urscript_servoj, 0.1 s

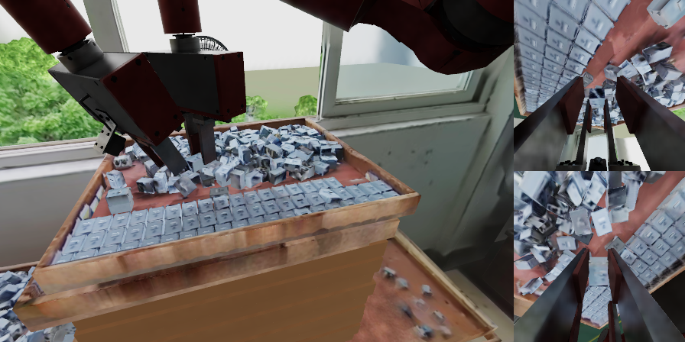R joints 46 120 -15 -22 -40 -113 -72, 451 -2 59, 1 -2 -100, -78 -62 0, 19. L joints -61 81 22 -79 33 -72 -9, 418 48 69, 24 -33 -91, 80 61 -1, 34. Torso joints 338. Base. Head -14 30. Camera 85 -11 223, 85 -18 -49, -22 -97 -2
servoj([0.8069, 2.0910, -0.2596, -0.3771, -0.6954, -1.9799, -1.2598]) # right
rq_move(202) # right
servoj([-1.0584, 1.4158, 0.3878, -1.3809, 0.5816, -1.2524, -0.1503]) # left
rq_move(162) # left
set_torso([0.338])
set_base([0.000, 0.000, 0.0000])
set_head([-0.2446, 0.5213])

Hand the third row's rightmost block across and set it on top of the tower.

servoj([0.8013, 2.1366, -0.2670, -0.3297, -0.6845, -1.9866, -1.2423]) # right
rq_move(255) # right
rq_move(163) # left
set_base([0.000, 0.000, -0.0003])
set_head([-0.2435, 0.5206])
